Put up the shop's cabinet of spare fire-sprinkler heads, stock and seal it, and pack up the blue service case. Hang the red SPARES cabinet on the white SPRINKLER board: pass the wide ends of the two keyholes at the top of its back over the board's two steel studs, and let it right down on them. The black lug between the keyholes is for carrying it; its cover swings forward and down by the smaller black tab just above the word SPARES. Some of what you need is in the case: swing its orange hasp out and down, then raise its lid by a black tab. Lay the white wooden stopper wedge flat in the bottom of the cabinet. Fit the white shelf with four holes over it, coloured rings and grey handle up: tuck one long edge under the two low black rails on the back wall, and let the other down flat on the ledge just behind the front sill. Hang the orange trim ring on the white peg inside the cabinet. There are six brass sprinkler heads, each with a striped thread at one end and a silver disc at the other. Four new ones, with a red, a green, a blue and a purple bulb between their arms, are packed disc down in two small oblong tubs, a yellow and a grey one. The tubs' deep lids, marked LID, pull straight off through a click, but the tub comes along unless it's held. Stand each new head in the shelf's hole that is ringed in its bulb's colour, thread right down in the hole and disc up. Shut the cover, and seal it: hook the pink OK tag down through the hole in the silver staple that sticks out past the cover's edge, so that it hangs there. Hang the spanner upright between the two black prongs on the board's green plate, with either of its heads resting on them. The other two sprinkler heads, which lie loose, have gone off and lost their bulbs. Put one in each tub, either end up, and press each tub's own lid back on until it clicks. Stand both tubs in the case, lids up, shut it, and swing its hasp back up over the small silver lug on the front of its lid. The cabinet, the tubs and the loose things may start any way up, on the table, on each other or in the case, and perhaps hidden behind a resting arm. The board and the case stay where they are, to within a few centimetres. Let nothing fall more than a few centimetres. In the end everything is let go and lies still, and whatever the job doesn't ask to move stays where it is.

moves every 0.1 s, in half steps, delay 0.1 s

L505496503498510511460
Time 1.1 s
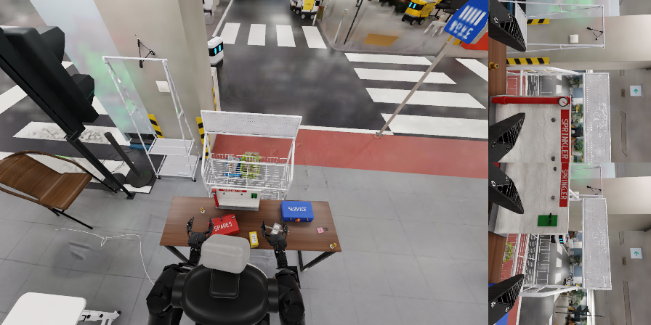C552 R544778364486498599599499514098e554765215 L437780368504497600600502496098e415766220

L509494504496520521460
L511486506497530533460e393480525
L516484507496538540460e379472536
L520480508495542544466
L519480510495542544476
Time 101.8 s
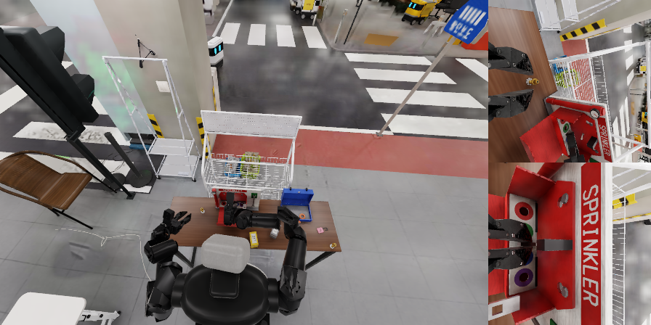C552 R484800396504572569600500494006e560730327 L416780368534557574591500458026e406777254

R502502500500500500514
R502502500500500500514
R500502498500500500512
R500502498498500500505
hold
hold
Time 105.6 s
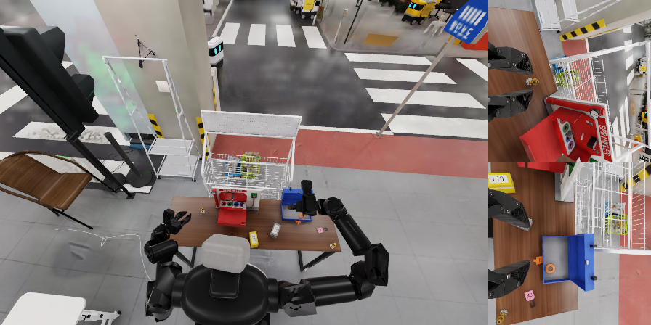C552 R584757366502593536600500493059e615699276 L416780368534557574591500458026e407777254

R598588518490504502500
R561622520490502502500
R539634522492502500500
R523642522492500500500e488544539
R523642522492500502500e485550544
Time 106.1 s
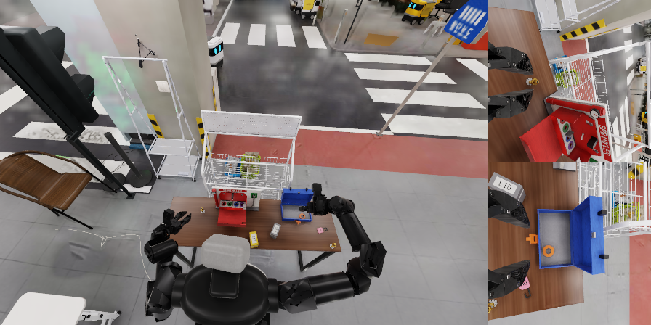C552 R603781372503595531600500492059e614703281 L416780368534557574591500458026e407777254

R519644521492502502500
R523640520492502500500
R517614515494500501500
R516592509
R511550502
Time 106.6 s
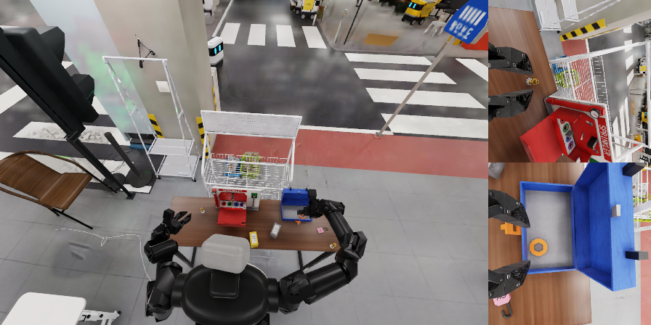C552 R608812379502596528600500491059e609713292 L416780368534557574591500458026e407777254

R503522495
R502504498
R500504498
R500504498
R500504498
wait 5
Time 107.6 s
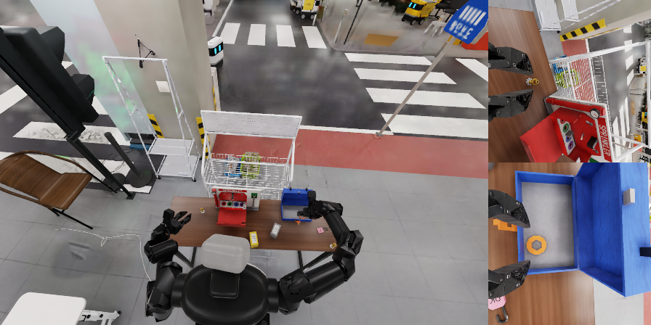C552 R609816379502596527600500491059e607715294 L416780368534557574591500458026e407777254

R501520504
R502540510498500500500
R503546505
R504538507
R505530505
R501526506
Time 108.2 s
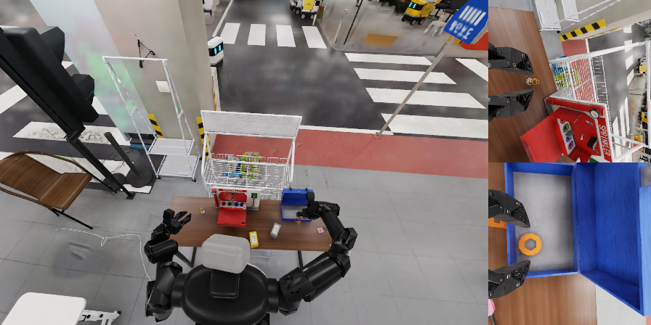C552 R609825381502597526600501491059e605718298 L416780368534557574591500458026e407777254

R502514502
R500506500
hold
hold
R500500500500500500460
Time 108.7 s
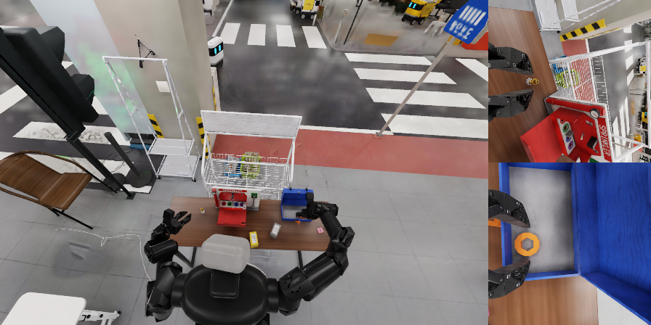C552 R609827382502597526600500491059e603719299 L416780368534557574591500458026e407777254

R500500500500500500460
R500500500500500500460
R502502498500500498460
R502502498500500498460
R502502498500500500460
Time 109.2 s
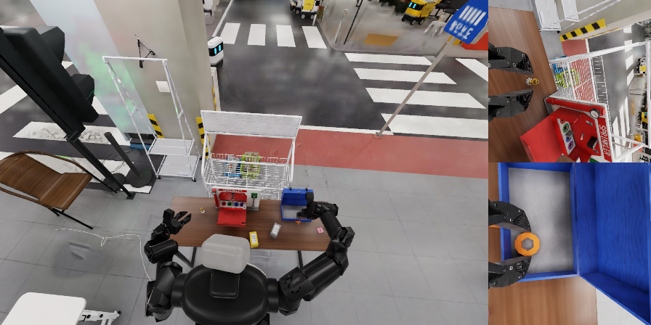C552 R609827382502596526600500491041e603719299 L416780368534557574591500458026e407777254

R502480498
R502460498
R501444504
R498442509
R498464509
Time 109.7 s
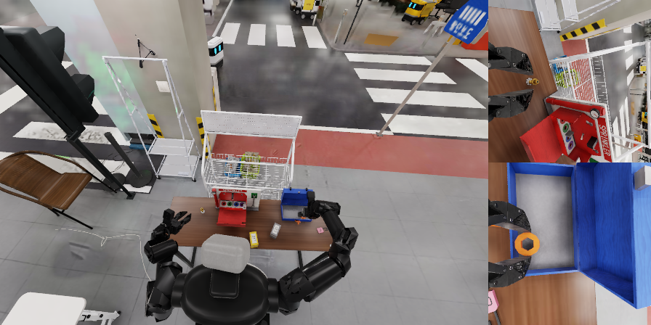C552 R610821380502597525600500491041e605717298 L416780368534557574591500458026e407777254

R497482507
R497494505
R497494505
R499494504
R499494504
R499494504
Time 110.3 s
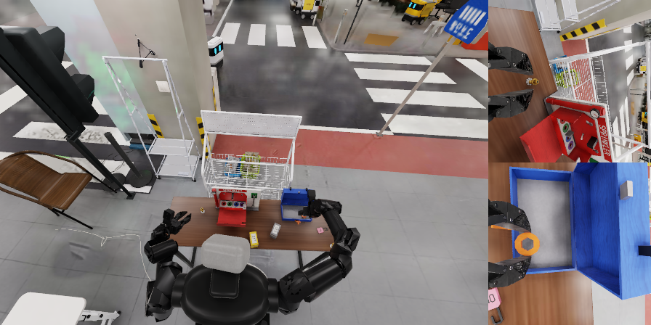C552 R609818381502597526600500491041e606715297 L416780368534557574591500458026e407777254

hold
hold
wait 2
R488472484504498497490
R475442468507496496490
R458412456516494497490
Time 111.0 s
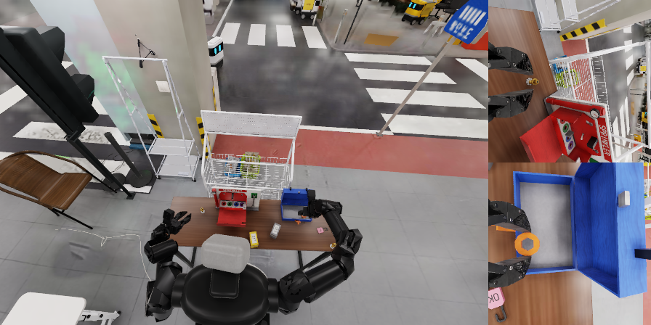C552 R608814379503596527600499491041e608714293 L416780368534557574591500458026e407777254

R447398450520492496490
R423406453523488493490
R398420462527486492490
R372454476529484492490
R365482488531484491490
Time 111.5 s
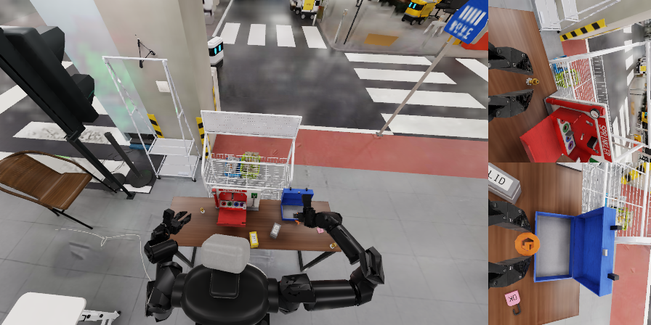C552 R591792370507588547600494498041e616707272 L416780368534557574591500458026e407777254

R355502490529484492490
R357508491529484490490
R353510492527482492490
R353510490527484492490
R356508493527486492490e467584566
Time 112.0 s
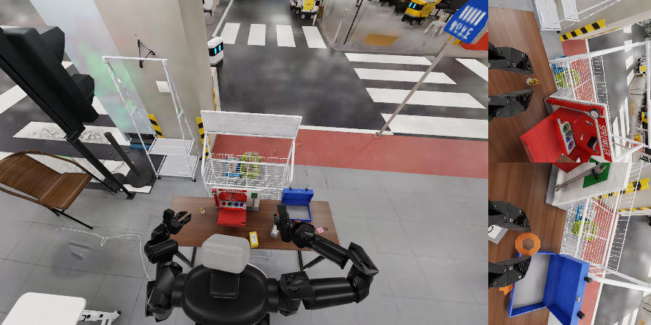C552 R558788371508569571598482506041e614713276 L416780368534557574591500458026e407777254

R351510492527484492490e455600569
R355508492527484494490
R355506492525484495490
R362504496527486492490
R361502499529486490490
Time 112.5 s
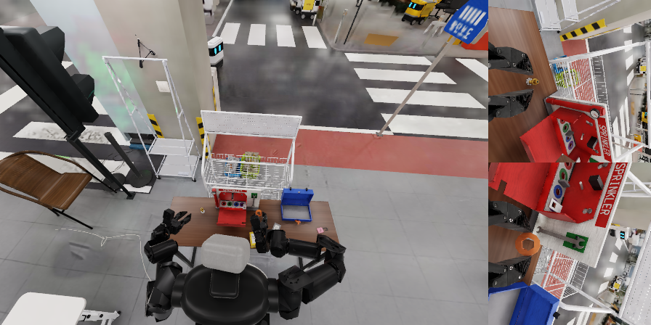C552 R523787372503546589595472512041e601735293 L416780368534557574591500458026e407777254

R363504500529486490490e399598533
R362502504529486490490e395596516
R384502532527488490490
R401494564529488490490
R436490575525490491490e442524516
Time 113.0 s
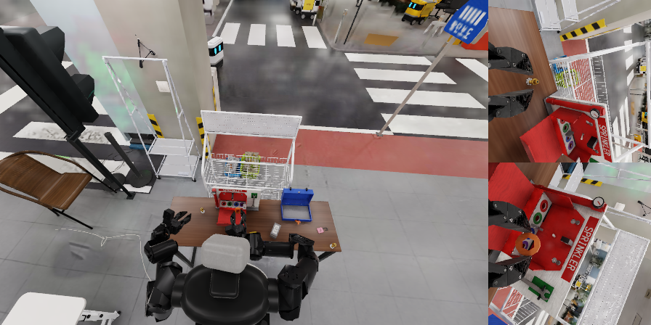C552 R491785377494520598590460513041e578754302 L416780368534557574591500458026e407777254

R454492565517492494490e458520505
R485502536507498496490
R496504509
hold
hold
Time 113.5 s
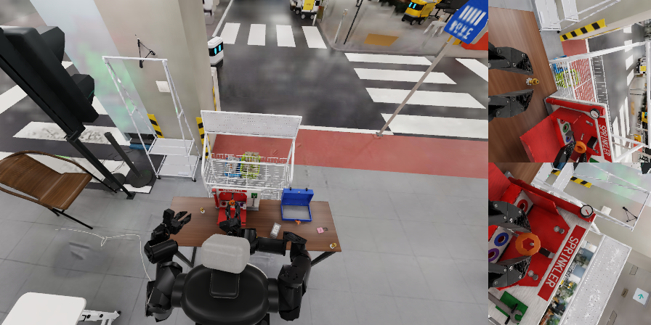C552 R483783388491510599588454513041e570756305 L416780368534557574591500458026e407777254

hold
R499508515500500502490
R500514529503500504490
R501512522
R502510518
R498510519e494512491
R501506516e496512489
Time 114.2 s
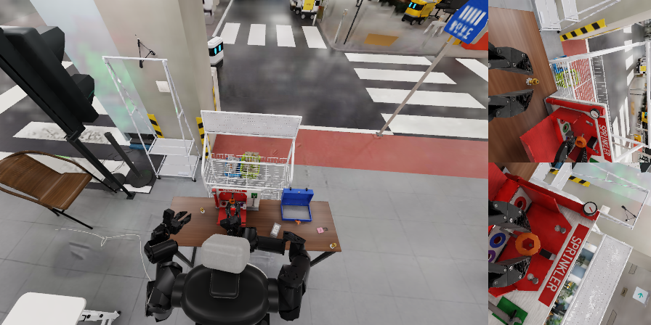C552 R483785392490509599589456512041e569757305 L416780368534557574591500458026e407777254

R502510512
R501508512
R501506514
R501506514
R499504515
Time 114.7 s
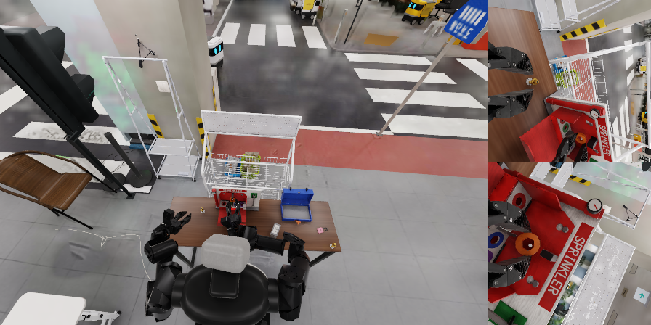C552 R484787396490509599589455512041e567758304 L416780368534557574591500458026e407777254

R499504515
R500500510
R501498504
R498496502
hold
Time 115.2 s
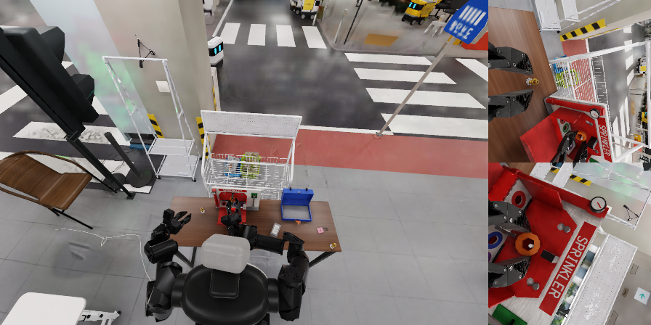C552 R484788398491509599589455512041e567758305 L416780368534557574591500458026e407777254

hold
R498498502500500502514
R498498500500500502514
R500500500500500500512
R500500500500500500506
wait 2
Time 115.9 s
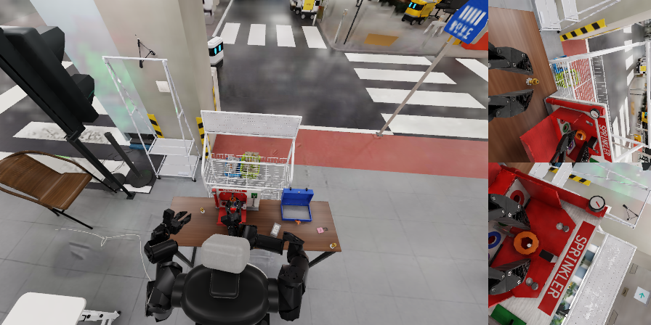C552 R484788398491508599589456512053e567758305 L416780368534557574591500458026e407777254

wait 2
R502498481
R502496463
R502498453
R501500455
R501500473
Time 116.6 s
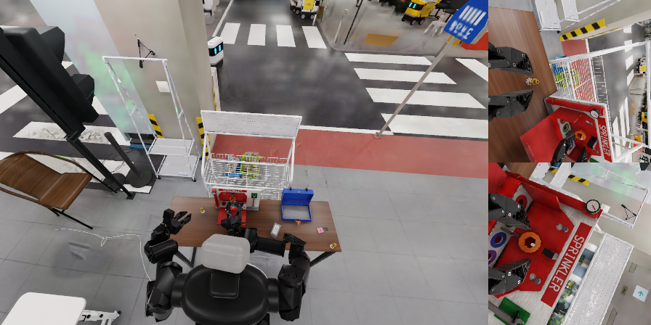C552 R484786392491508599589456512053e569759303 L416780368534557574591500458026e407777254

R499504488e504508489
R502504498e502506489
R502504498
hold
hold
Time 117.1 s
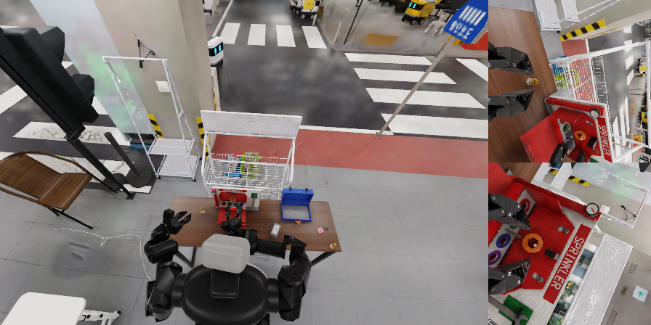C552 R484786390490508599589456512053e569760301 L416780368534557574591500458026e407777254

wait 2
R500502500500500500509 L527510492504510497540
R500502500500500500509 L554522483507522492540
R500500500500500500508 L589534467504532489540
L608534461506534489540e516488437
R514502479491502504500 L624528458506536489534e501484438
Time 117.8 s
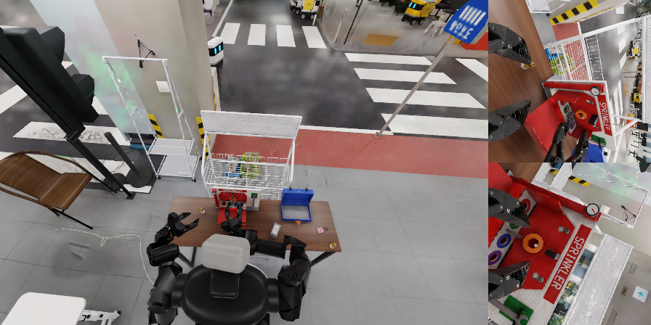C552 R484786390490508599589456512061e570760300 L430783364550551570582498443068e412777247

R526506460480504510500 L621530454504534491524
R547506423471506516500e552510444 L625524455506534491512
R564506397465508518500e566510423 L629522454506534489500e474484473
R573508380461508518500 L630516456506534489500e457484489
R571502383461508520500 L625518453504536491500
